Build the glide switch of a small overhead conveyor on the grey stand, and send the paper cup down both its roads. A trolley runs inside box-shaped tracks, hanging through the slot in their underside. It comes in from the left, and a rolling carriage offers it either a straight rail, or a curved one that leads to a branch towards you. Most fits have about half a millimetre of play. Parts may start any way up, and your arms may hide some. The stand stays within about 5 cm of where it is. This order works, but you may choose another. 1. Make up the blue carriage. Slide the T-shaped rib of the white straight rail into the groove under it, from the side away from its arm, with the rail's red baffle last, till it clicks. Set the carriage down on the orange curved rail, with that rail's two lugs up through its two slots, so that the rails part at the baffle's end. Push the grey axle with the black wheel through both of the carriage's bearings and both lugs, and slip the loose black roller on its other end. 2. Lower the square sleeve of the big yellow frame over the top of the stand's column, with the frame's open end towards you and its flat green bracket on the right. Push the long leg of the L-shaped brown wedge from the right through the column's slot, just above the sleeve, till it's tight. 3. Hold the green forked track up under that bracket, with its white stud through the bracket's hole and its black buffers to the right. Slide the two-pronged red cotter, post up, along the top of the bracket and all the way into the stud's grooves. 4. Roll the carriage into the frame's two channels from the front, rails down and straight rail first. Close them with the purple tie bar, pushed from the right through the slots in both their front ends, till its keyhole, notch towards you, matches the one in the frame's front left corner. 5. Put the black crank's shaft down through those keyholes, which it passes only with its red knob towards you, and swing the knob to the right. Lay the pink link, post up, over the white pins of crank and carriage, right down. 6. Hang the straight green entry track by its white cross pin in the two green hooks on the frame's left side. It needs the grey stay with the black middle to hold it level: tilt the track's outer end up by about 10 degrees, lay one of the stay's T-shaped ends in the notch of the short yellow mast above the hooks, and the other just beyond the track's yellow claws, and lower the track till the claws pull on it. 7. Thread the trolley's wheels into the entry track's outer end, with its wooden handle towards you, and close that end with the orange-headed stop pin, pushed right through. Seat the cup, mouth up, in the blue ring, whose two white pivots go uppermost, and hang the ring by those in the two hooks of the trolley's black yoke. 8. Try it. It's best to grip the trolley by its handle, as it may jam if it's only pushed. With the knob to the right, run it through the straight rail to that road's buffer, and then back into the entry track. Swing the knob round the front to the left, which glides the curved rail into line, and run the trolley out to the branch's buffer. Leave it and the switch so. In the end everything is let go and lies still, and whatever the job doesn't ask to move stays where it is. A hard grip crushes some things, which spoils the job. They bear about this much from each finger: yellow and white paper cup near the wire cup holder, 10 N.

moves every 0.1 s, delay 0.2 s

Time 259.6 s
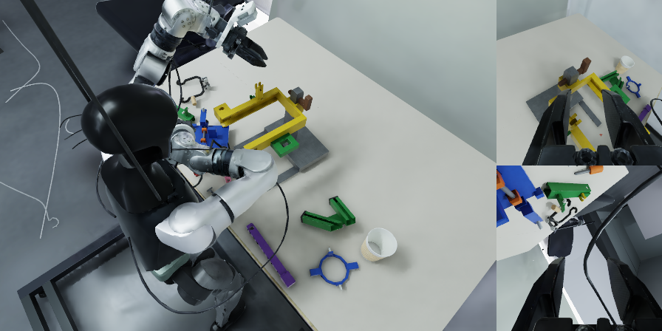C559 R454670387474550583407464493038e507638332 L512623393584550477487478403030e445622390

R543530501485501474500
R558515508489510479500
R543512516495510488500
R522518520497505494500
R506514515
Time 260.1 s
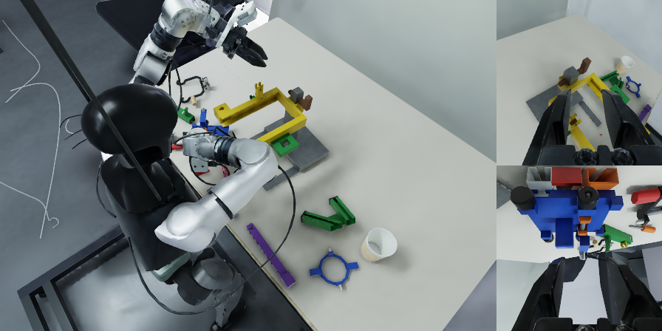C559 R472682389498571571400498499038e505631332 L512623393584550477487478403030e445622390

R507505508
R504500503
R502500502
R502500502
R502500502
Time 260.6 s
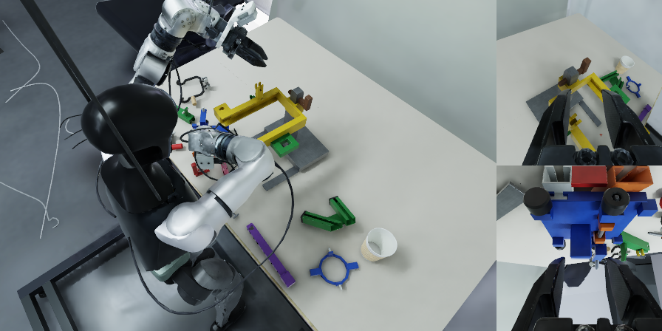C559 R472686392499572569400499499038e504632334 L512623393584550477487478403030e445622390

hold
hold
hold
hold
R500505505
